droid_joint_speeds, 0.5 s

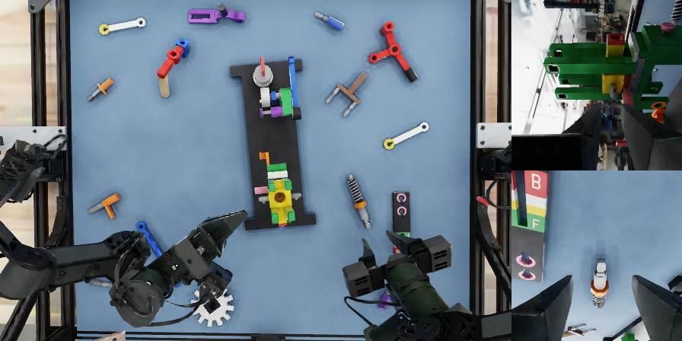R joints 45 109 68 -63 24 -61, -147 -215 54, 44 15 -89, -33 94 0, 45. L joints -34 118 44 74 -71 91, -85 48 150, 59 -81 1, 0 0 -100, 16. Camera 4 2 697, -2 3 -100, 0 -100 -3

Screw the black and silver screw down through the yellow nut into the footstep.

[-0.02, -0.01, -0.07, 0.08, 0.01, -0.04, 0.69, 0.00, 0.00, 0.00, 0.00, 0.00, 0.00, 0.81]
